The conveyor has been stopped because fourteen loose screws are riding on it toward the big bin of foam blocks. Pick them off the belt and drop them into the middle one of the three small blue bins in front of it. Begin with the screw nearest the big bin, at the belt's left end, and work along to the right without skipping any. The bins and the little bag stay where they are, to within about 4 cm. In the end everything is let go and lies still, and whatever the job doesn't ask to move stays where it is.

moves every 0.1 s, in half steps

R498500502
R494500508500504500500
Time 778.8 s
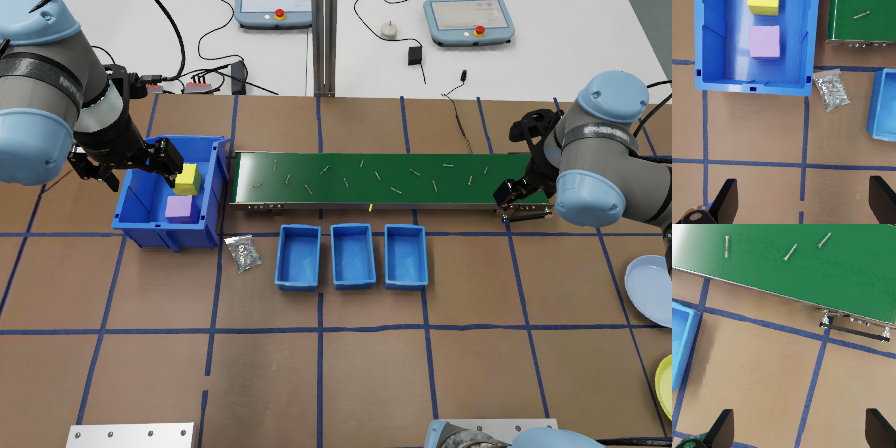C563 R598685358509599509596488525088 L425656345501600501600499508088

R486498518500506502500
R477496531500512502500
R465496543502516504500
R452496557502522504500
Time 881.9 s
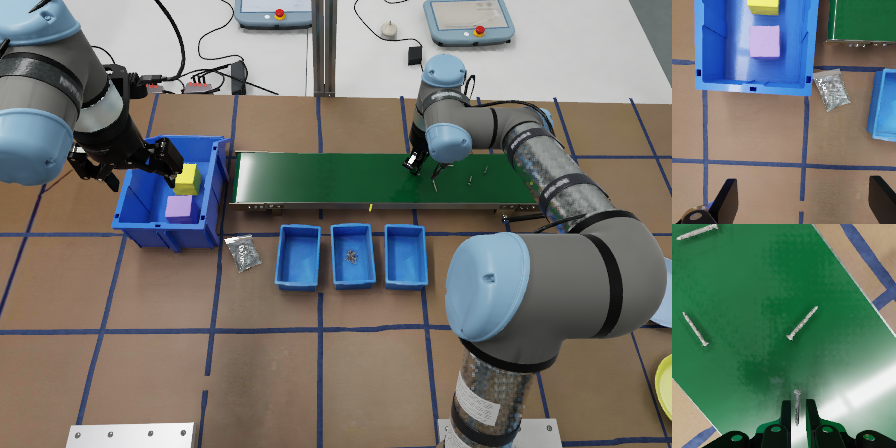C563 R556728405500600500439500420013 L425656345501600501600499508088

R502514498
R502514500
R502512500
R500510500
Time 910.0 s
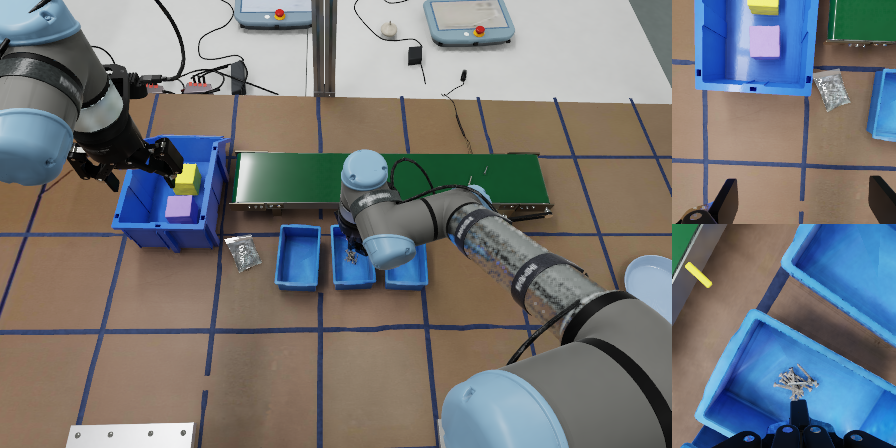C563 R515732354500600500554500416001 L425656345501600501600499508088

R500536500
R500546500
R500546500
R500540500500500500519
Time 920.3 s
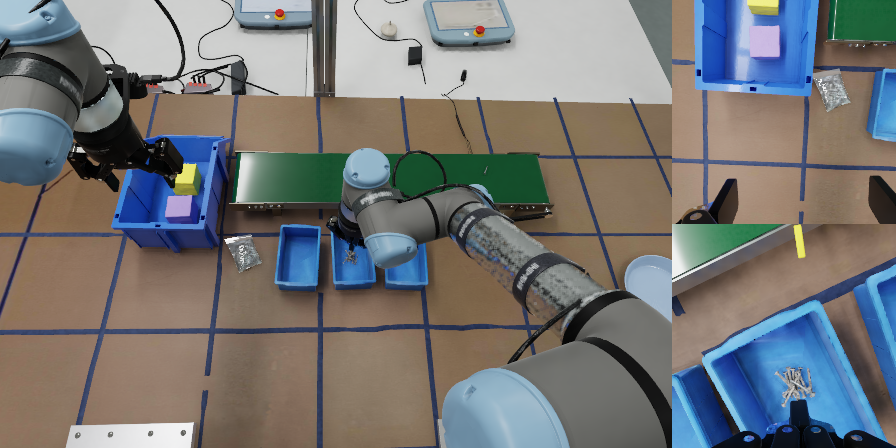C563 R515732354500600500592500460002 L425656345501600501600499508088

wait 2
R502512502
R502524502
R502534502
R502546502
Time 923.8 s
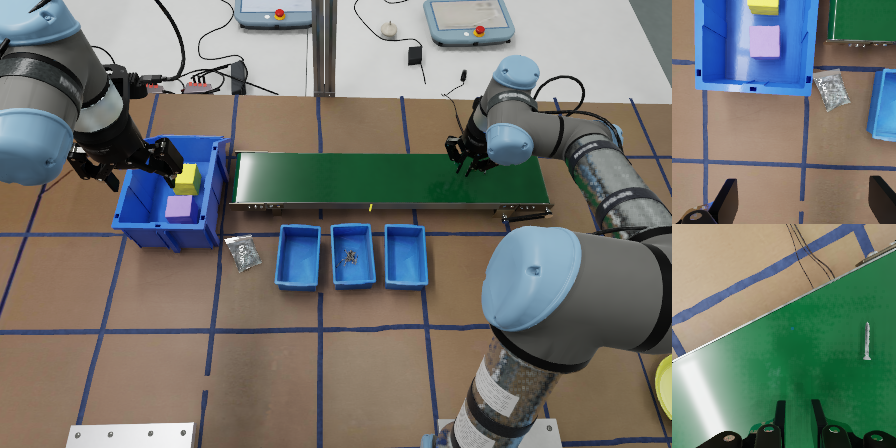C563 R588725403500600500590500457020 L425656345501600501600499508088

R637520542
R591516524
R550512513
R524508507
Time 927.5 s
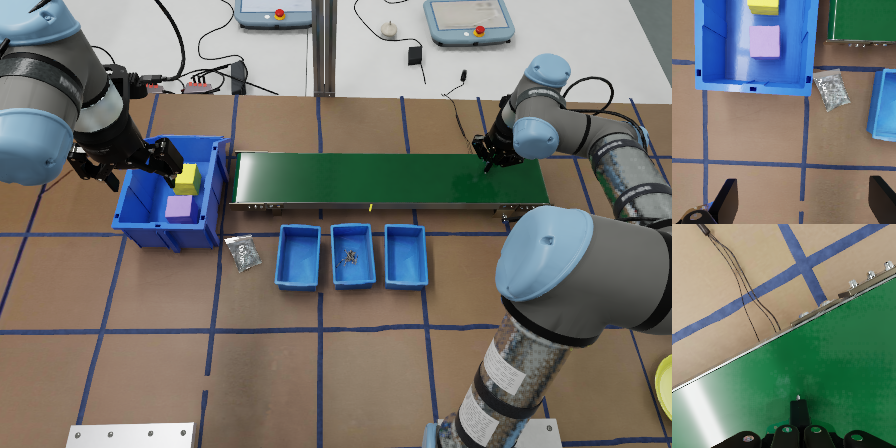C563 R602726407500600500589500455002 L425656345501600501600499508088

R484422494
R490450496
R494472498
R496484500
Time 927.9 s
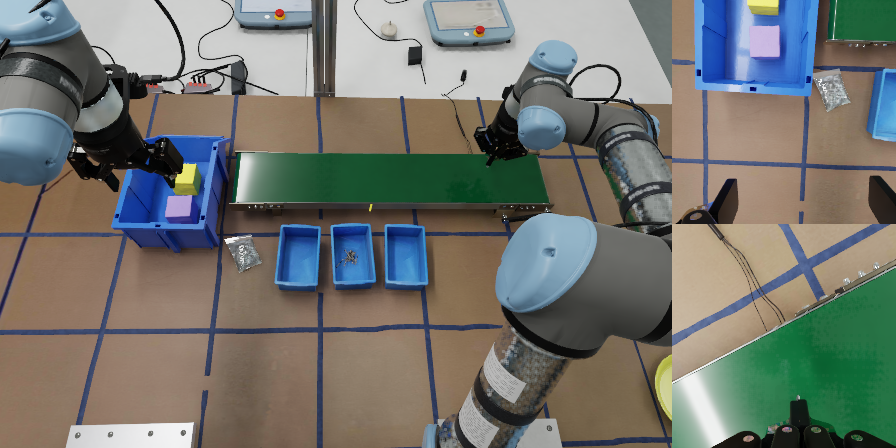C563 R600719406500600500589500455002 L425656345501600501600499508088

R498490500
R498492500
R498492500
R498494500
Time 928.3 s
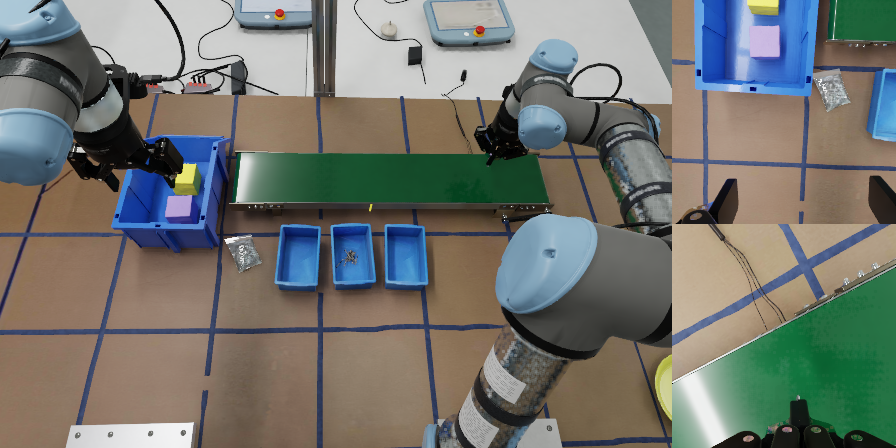C563 R600719406500600500589500455002 L425656345501600501600499508088

R498496500
hold
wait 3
R472504495
R397514475
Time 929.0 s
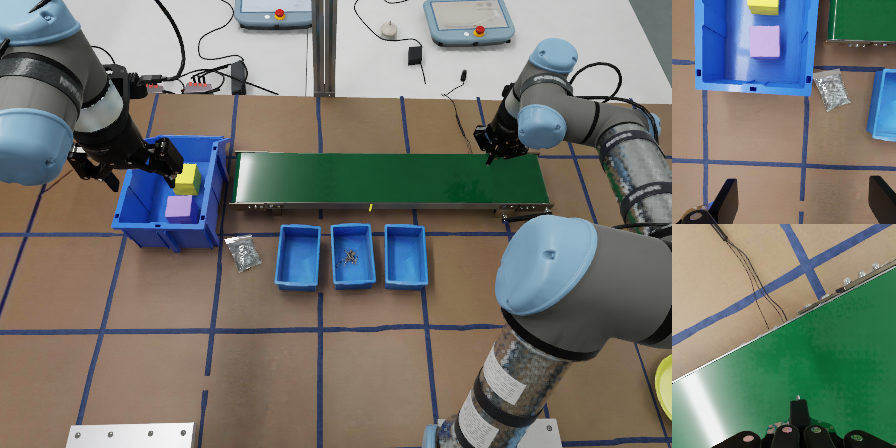C563 R599718406500600500589500455002 L425656345501600501600499508088

R292530438
R306528441
R227540395
R290532410
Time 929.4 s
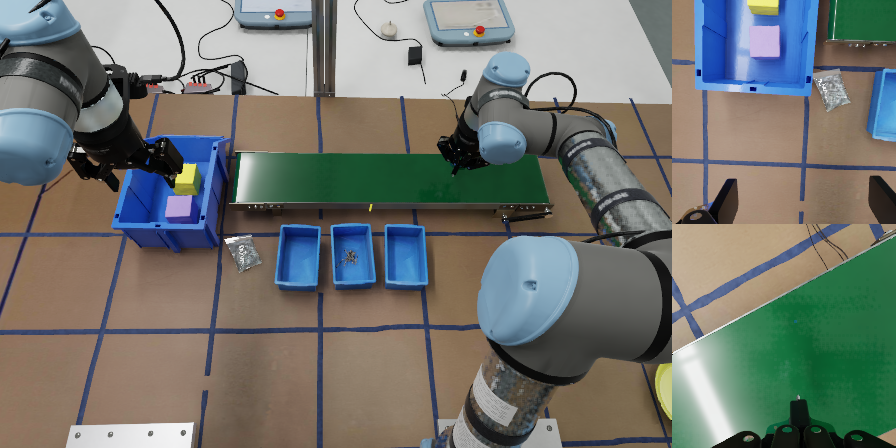C563 R575722399500600500589500455002 L425656345501600501600499508088

R230542357
R293532382
R248542329
R312534363
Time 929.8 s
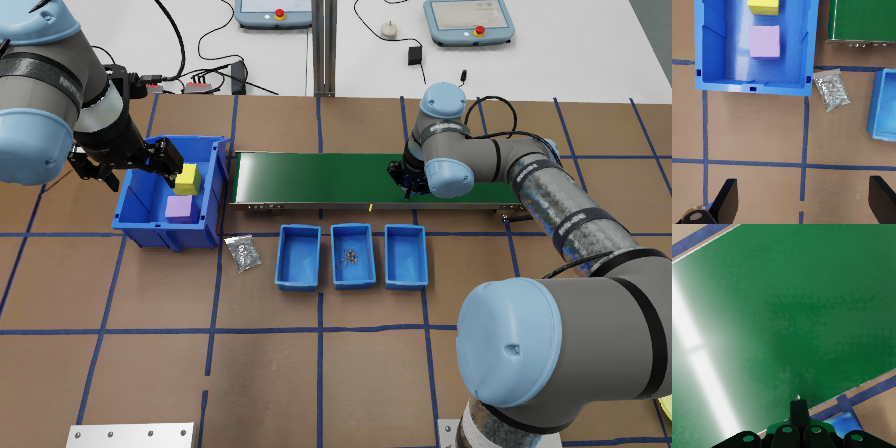C563 R546726383500600500589500455002 L425656345501600501600499508088

R291540322
R348530362
R346532344
R376528363
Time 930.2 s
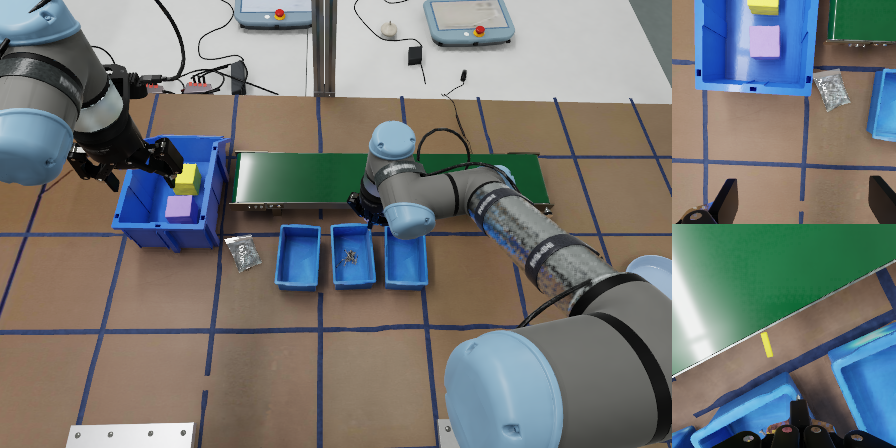C563 R525730365500600500589500455002 L425656345501600501600499508088

R411522398
R444514432
R471508463
R486504482
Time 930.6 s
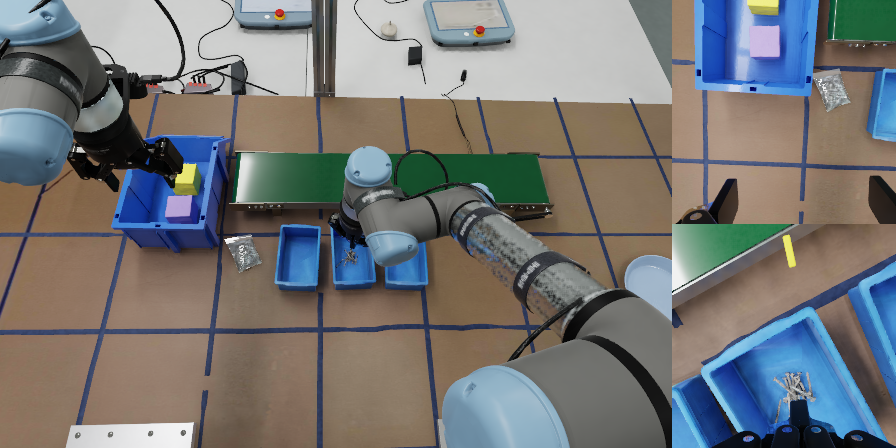C563 R516732355500600500589500455002 L425656345501600501600499508088

R494502492
R498502496
hold
hold
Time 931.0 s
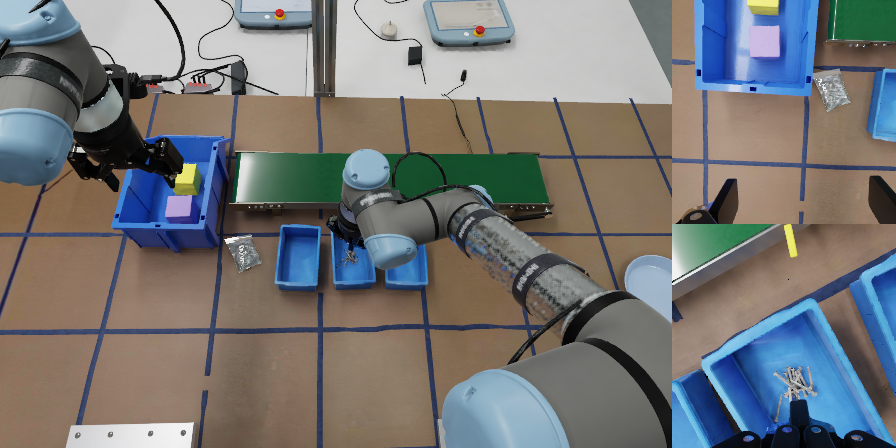C563 R515732354500600500589500455002 L425656345501600501600499508088

hold
R502512502
R502524502
R502536502
R502546502
R500546502
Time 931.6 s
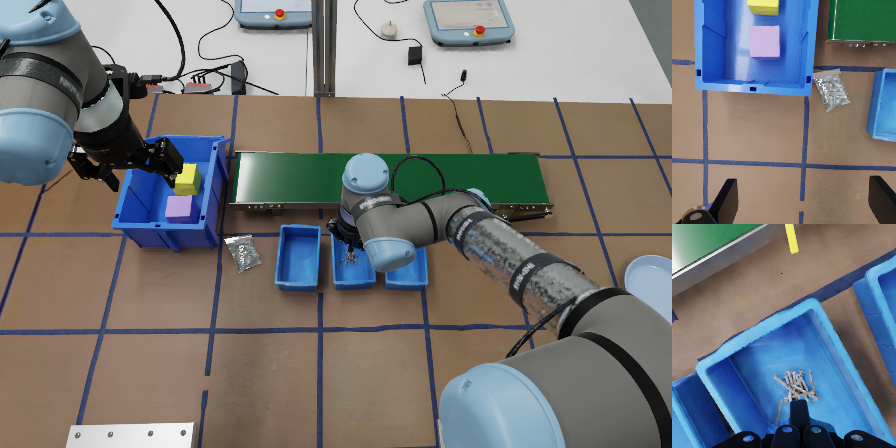C563 R515735354500600500589500455002 L425656345501600501600499508088

R500538502498498500519
R502530502498498500519
R502472500500498500519
R502418500500500500519
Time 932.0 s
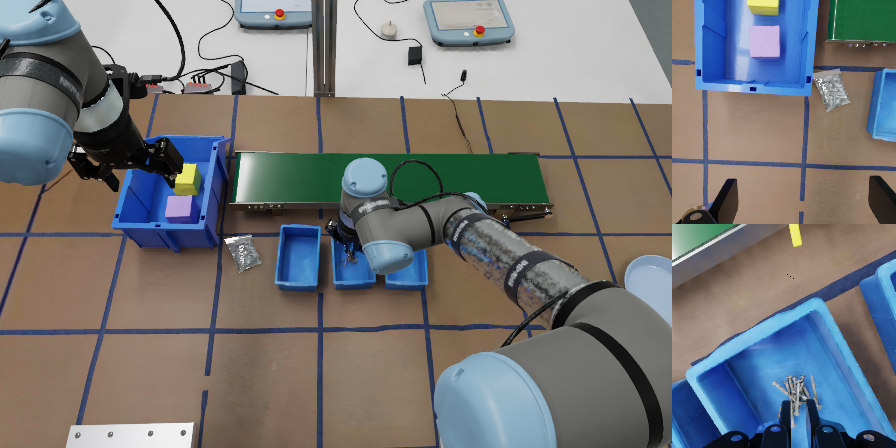C563 R515738354500600500590500456017 L425656345501600501600499508088

R502374500500500500540
R500344502500500500540
R502334502500500500540
R502330500500500500540
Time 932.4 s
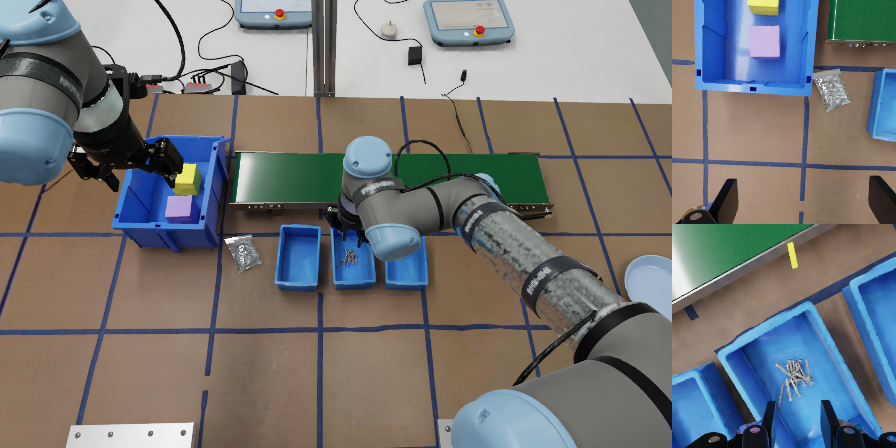C563 R515721354500600500590500456041 L425656345501600501600499508088

R502330500500500500540
R502330500500500500539
R502370500500500500527
R502410500500500500527
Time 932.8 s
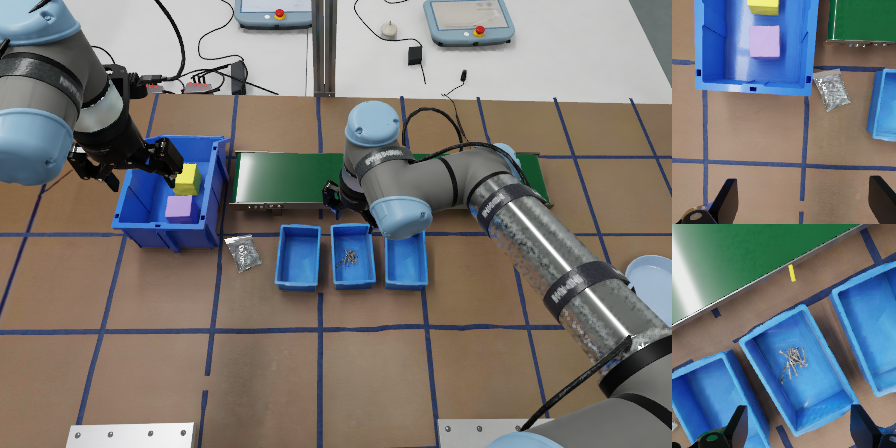C563 R515702354500600500590500456078 L425656345501600501600499508088

R502448500500500500515
R502474500
R502488502
hold
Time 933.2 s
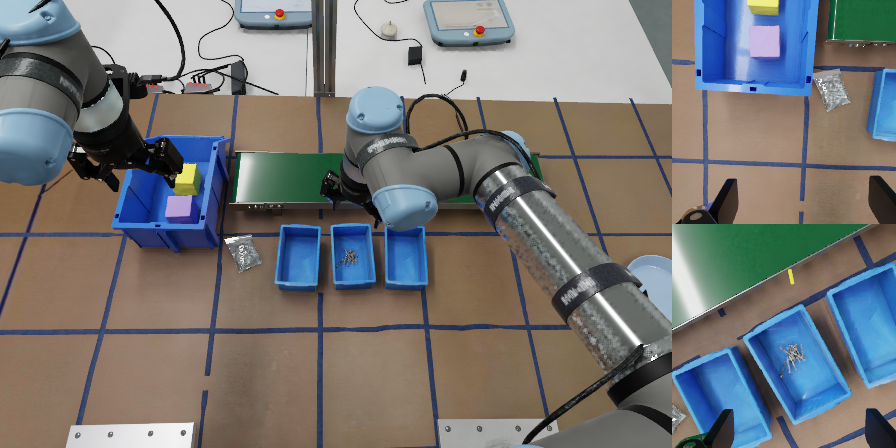C563 R515696354500600500590500456088 L425656345501600501600499508088

R500506502
R500510502
R500512502
R500514502
R500514502
R500514502
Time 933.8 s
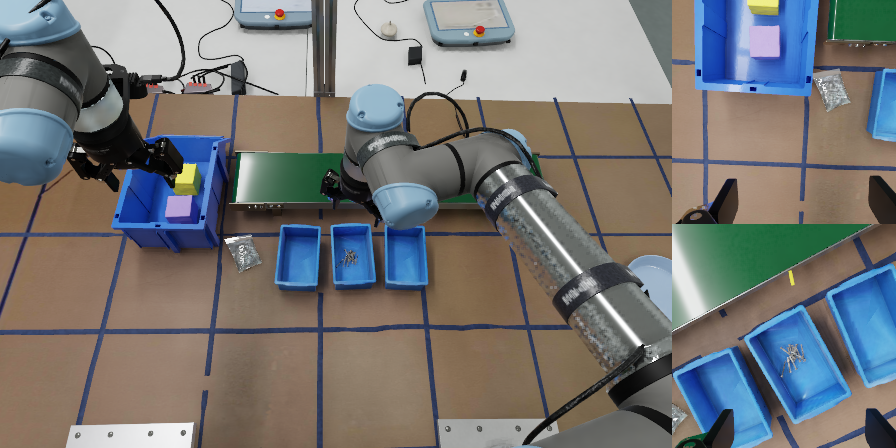C563 R515696354500600500590500456088 L425656345501600501600499508088

R500514500
R500514500
R500512500
R500510500
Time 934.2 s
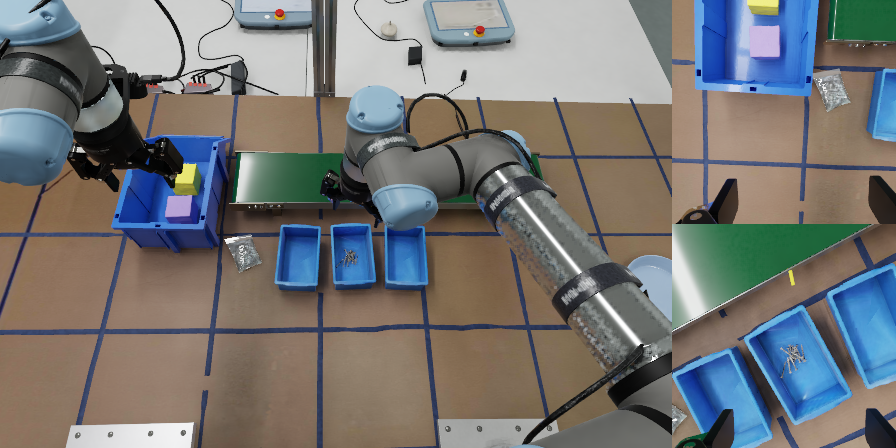C563 R515696354500600500590500456088 L425656345501600501600499508088

R500508500
R500508500
R500506500
hold
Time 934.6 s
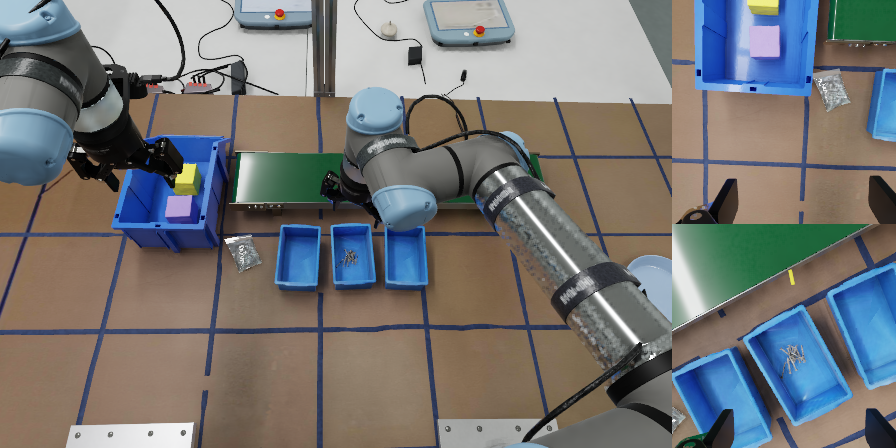C563 R515697354500600500590500456088 L425656345501600501600499508088

hold
hold
hold
hold
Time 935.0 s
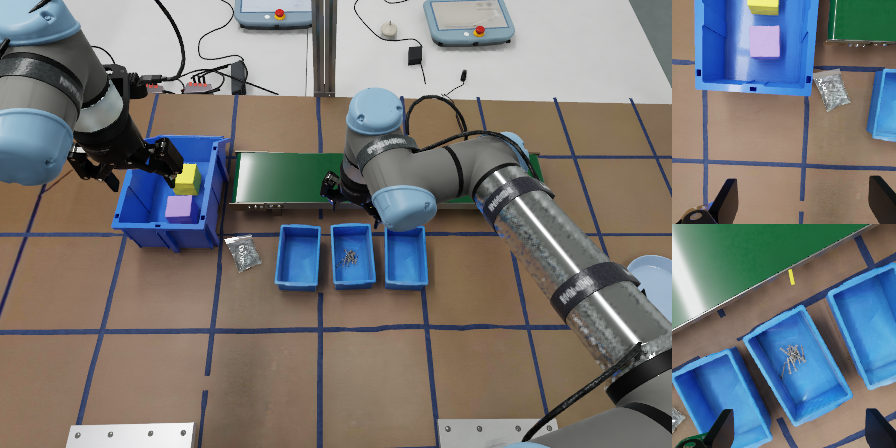C563 R515698354500600500590500456088 L425656345501600501600499508088

hold
hold
hold
hold
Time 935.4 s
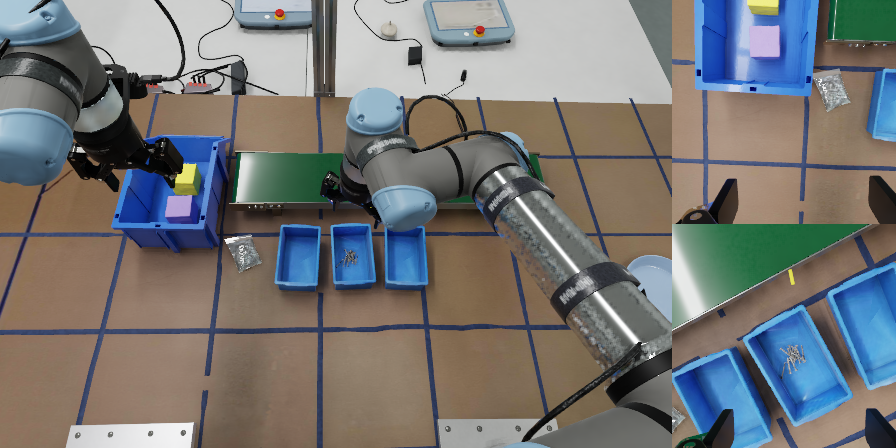C563 R515698354500600500590500456088 L425656345501600501600499508088

hold
hold
hold
hold
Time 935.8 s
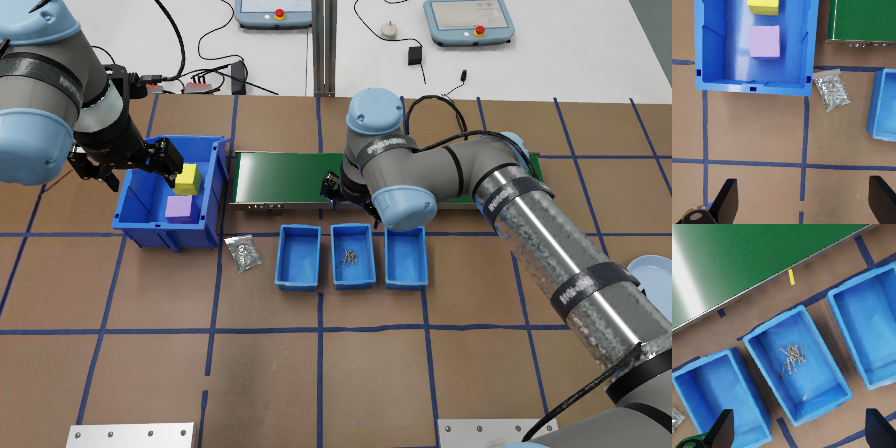C563 R515698354500600500590500456088 L425656345501600501600499508088

done
